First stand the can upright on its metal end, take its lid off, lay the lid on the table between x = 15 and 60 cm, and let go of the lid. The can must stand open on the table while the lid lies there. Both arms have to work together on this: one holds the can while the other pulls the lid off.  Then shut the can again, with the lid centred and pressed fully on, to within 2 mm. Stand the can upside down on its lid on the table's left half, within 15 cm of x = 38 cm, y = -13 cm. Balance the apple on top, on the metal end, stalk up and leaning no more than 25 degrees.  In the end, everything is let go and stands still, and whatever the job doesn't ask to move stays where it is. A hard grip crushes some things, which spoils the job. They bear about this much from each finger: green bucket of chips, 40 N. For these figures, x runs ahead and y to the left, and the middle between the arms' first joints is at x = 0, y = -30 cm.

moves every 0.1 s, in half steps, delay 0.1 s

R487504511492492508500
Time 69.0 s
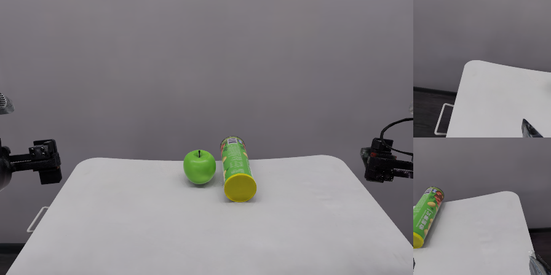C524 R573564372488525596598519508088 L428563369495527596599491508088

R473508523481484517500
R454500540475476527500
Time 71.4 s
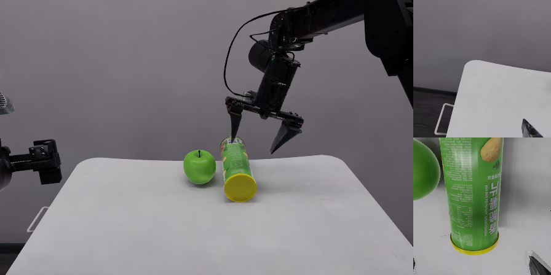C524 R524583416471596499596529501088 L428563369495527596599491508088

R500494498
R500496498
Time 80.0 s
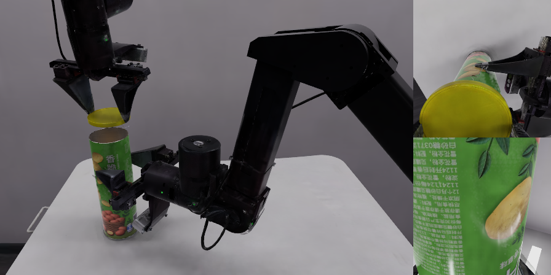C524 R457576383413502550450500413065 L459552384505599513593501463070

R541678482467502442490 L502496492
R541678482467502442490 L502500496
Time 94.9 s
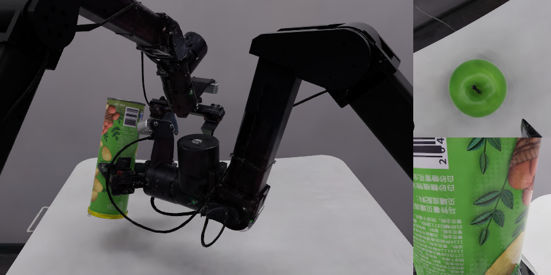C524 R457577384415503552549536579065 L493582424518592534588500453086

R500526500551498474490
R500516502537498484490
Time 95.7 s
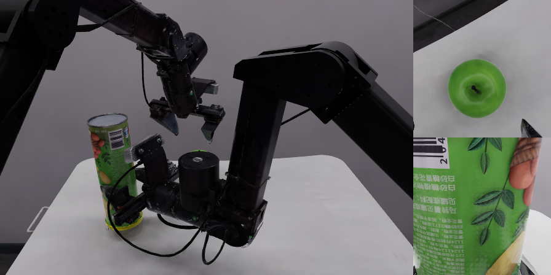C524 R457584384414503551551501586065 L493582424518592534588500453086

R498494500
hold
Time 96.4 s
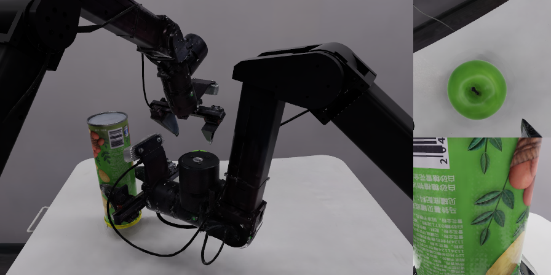C524 R457584384414501551551500586065 L493585425518592534588500453086

R500518500 L516552509
R502520500 L514550511
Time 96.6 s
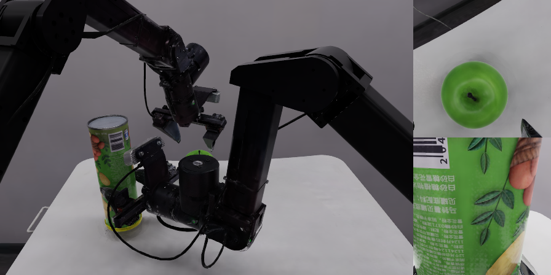C524 R457586384414501551551500586065 L495590425519592534588500452086

R502520500 L509544512504500498500
R500516500 L507542512
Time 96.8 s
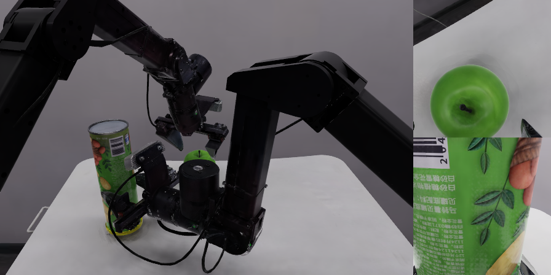C524 R457587384414501551551500586065 L495594426519592534588500452086

R500514502 L505542512
R500508502 L504536510
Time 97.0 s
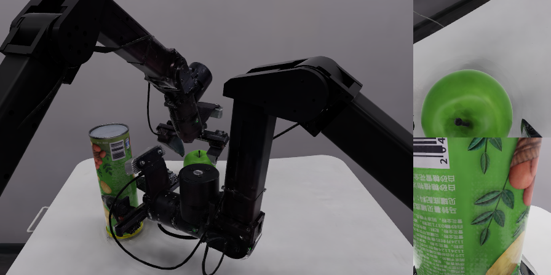C524 R457589384414501551551500586065 L496599427519592535588500452086

R502506500 L504530508
R502506500 L504518506
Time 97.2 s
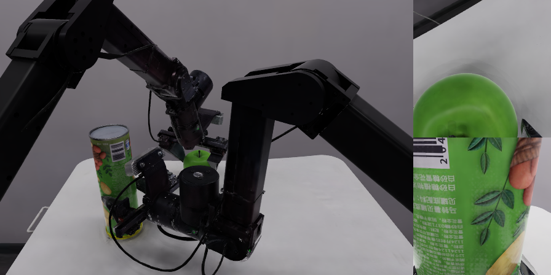C524 R457589384414500551551500586065 L496602427519592535588500452086

R502506500 L504512506
R502506500498500498523 L502504504500498500460
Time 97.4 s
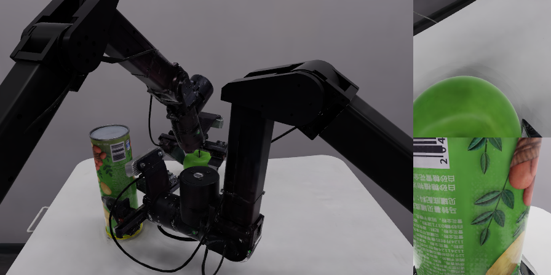C524 R457589384414500551551500586065 L497604427519592535588500452086

R502506502498500498523 L502500504500498500460
R502506502498500498519 L500496504500498500460
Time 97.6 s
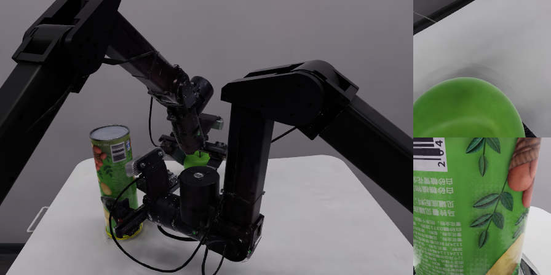C524 R457589384414500551551500586076 L497605428519592535588500452079

R502508500 L498496502500500500460
R502508500 L498496502500500500460
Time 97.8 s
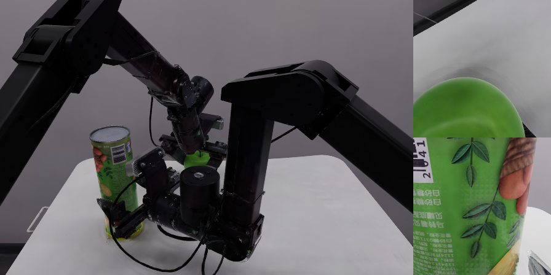C524 R457589384414499551551500586087 L497605428519592535588500452078

R500508500
R500506500
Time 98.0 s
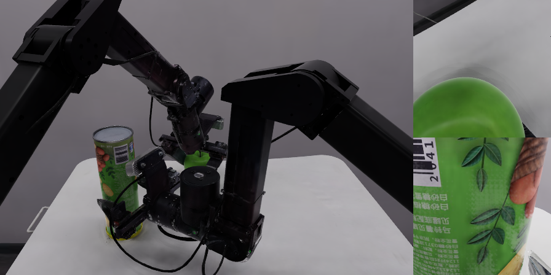C524 R457589384414500551551500586087 L497605428519592535588500452078

R514502493 L498468496
R527498485498500498500 L494438494
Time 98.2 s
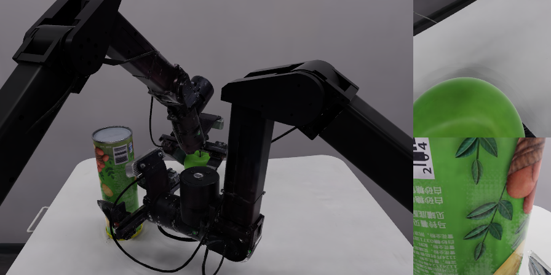C524 R458591383414502551551500586087 L497604427519592534588500452078

R541486476498500498500 L487398487
R549474470500500498500 L483376481
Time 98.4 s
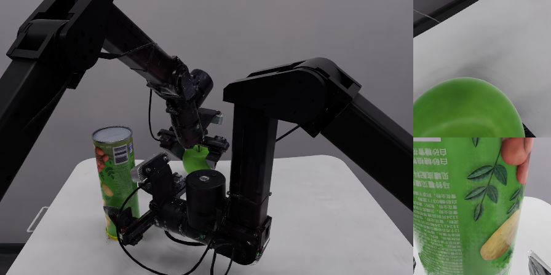C524 R462591381414505551551500586087 L496596426519592534588500452078

R560466465496500494500 L473374469
R564460461493500488500 L464380458
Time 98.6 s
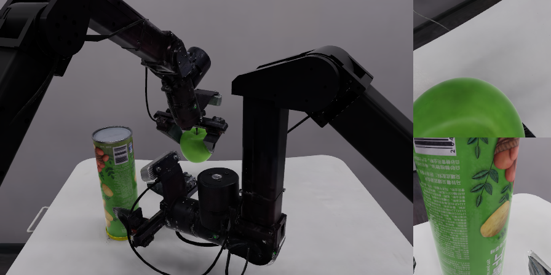C524 R468589378414508551551500586087 L494583424520591536588500452078

R558460465493500488500 L456388450
R549470468491500484500 L456392446
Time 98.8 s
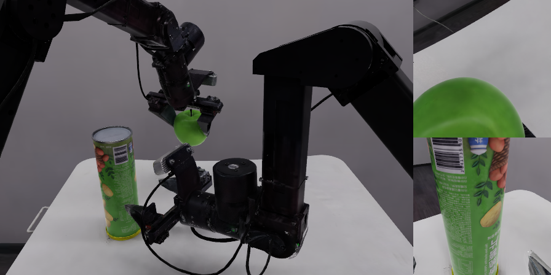C524 R474584374415512551551500586087 L490571420520591536588500452078

R535484478493500486500 L454396444
R523490483494500490500 L451398442
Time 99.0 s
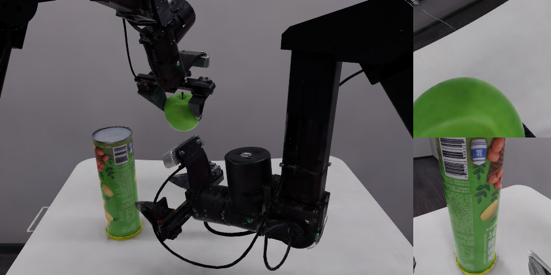C524 R478582372415516550551500586087 L487563417520591536588500452078

R510502490496500494500 L439414429
R502502496 L432428419
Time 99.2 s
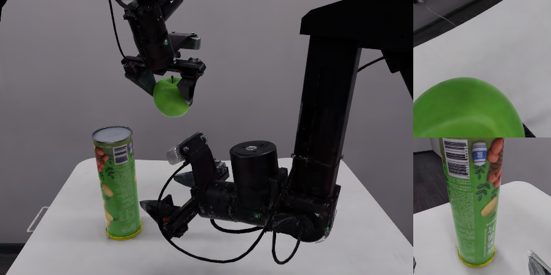C524 R480581371416520550551500586087 L481551410520591536588500453078

L424466409
L420496404
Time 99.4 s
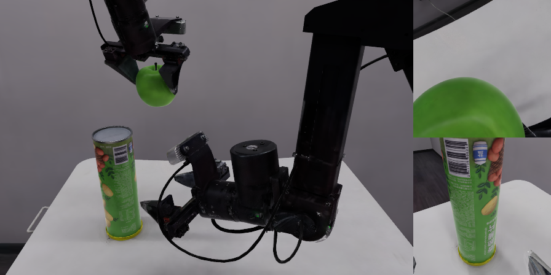C524 R480581371416520550551500586087 L473546401520591536588500453078

L430508419
L445506437
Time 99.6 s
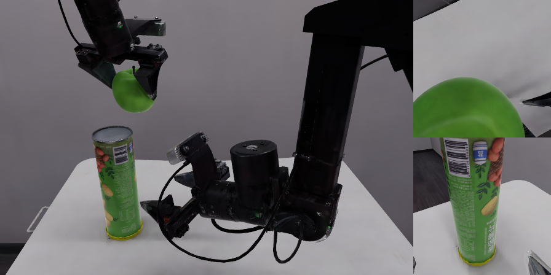C524 R480581371416520550551500586087 L465547392519592534588500453078

L464504458
L477504473
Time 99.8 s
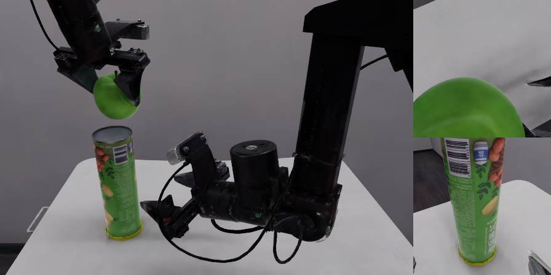C524 R480581371416520550551500586087 L461547387519592535588500453078

L491502488
L498502496
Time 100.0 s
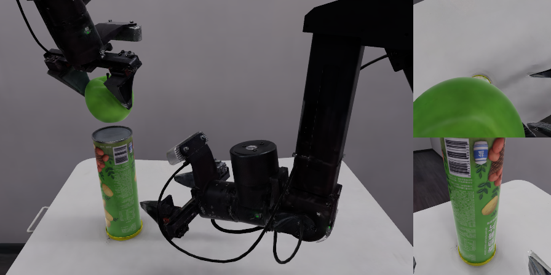C524 R480581371416520550551500586087 L460548385519592535588500453078

hold
hold
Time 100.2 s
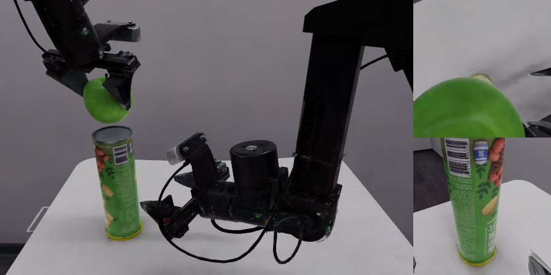C524 R480581371416520550551500586087 L460548385519592535588500452078

hold
hold
L500506498
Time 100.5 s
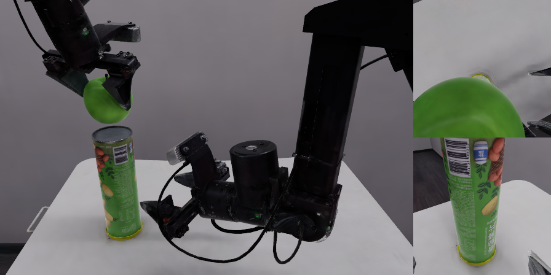C524 R480581371416520550551500586087 L460548385519592535588500452078

L498512496
L498514496
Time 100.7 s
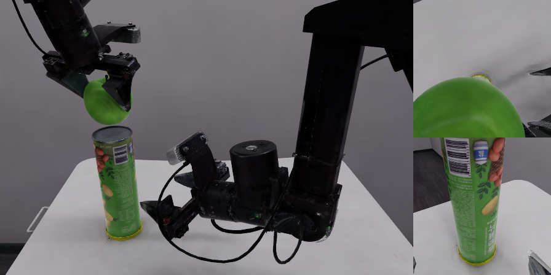C524 R480581371416520550551500586087 L460549384520592535588500452078

L498514496
L500514498
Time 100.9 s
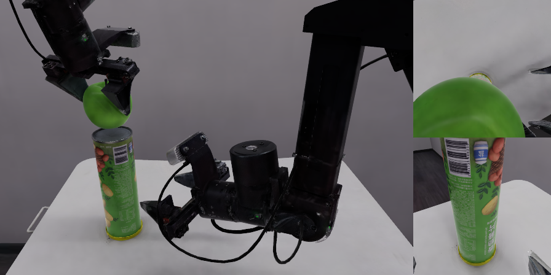C524 R480581371416520550551500586087 L459550384520592535588500452078

L500514500
L500512502
